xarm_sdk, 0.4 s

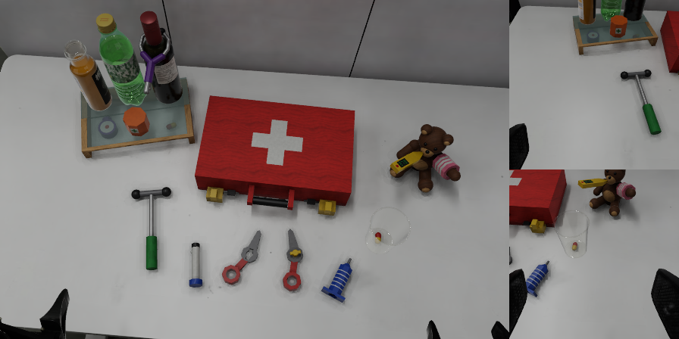R 123 -293 250, 85 10 -52, 9 -99 -4, 84. L 110 308 239, 83 1 -56, 3 -100 4, 100. Camera 4 -22 954, 42 4 -91, 10 -99 0
right.set_servo_cartesian([122.9, -292.6, 249.9, -175.1, -58.4, 1.3])
right.set_gripper_position(718)
left.set_servo_cartesian([109.8, 308.0, 239.2, 176.1, -55.8, 5.1])
left.set_gripper_position(850)

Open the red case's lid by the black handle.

right.set_servo_cartesian([177.2, -239.1, 240.2, -198.6, -47.6, 48.0])
right.set_gripper_position(398)
